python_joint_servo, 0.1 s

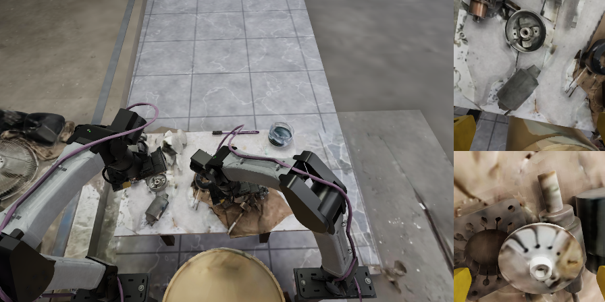R joints 52 117 84 -60 17 40, 265 -52 48, 20 -22 -95, 19 -95 26, 94. L joints -21 80 73 -70 0 -41, 259 209 181, 21 -8 -97, 33 -93 15, 91. Camera -122 -24 846, 57 0 -82, -3 -100 -2
right.servo_j([0.907, 2.041, 1.472, -1.053, 0.297, 0.690])
right.gripper.move(0.094)
left.servo_j([-0.364, 1.390, 1.266, -1.215, 0.000, -0.716])
left.gripper.move(0.091)

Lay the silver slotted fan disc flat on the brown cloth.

right.servo_j([0.895, 2.046, 1.448, -1.029, 0.303, 0.670])
